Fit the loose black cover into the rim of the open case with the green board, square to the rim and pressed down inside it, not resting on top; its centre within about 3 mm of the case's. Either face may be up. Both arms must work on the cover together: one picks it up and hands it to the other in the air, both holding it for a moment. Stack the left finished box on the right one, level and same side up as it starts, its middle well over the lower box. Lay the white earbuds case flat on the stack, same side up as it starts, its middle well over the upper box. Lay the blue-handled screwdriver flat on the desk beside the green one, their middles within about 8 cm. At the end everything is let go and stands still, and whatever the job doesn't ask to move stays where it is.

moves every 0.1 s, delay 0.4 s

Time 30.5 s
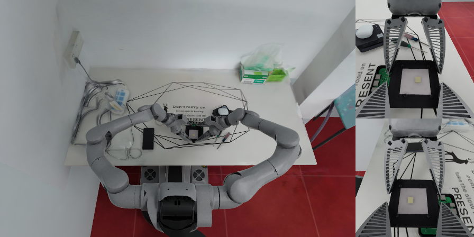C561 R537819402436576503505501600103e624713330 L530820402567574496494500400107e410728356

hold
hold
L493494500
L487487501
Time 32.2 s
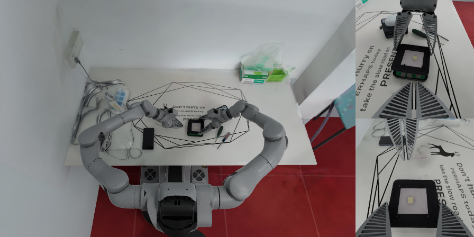C561 R543826419436577503505501600102e616720341 L514819414565576506510500401000e403725352

R497498501
R496498501
R496498501
R498499500
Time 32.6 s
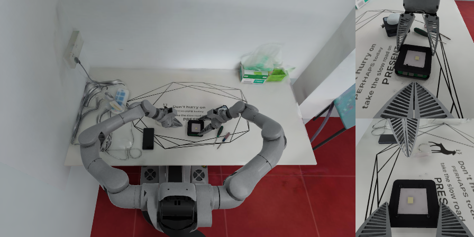C561 R543827418436577502505501600102e616722341 L514819415565576507511500401000e403726352

hold
hold
hold
R500503500
R500507500500499500490
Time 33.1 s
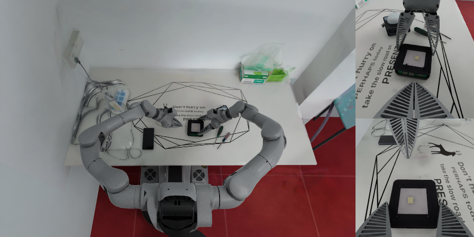C561 R542827419435576502505501600102e615722342 L514820415564576507511500401000e403726352

R500509499
R500509499
R500508500
R500506500
R500504500
R500503501
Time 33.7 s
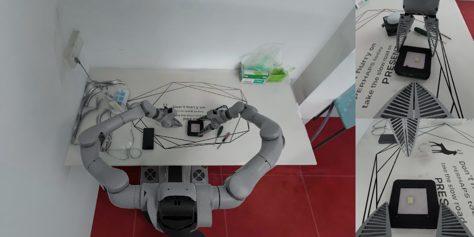C561 R542830419435576502504501600102e615724342 L514820415564576507511500401000e403726352

R500502501
hold
hold
hold
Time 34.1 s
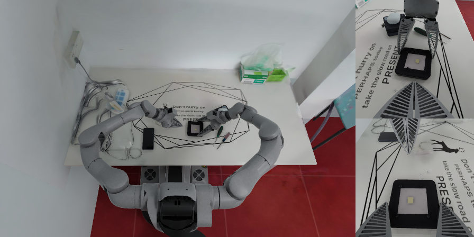C561 R542832418435576501504501600102e614725343 L514820415564576507511500401000e403726352

R500500501500499500518
R500500501500499500518
R500500500500500500514
hold
hold
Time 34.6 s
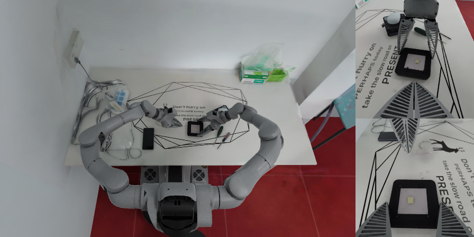C561 R542832419435576501503501600106e614725343 L514820415564576507511500401000e403726352

hold
hold
R507493500 L510501501
R513486500 L519503503
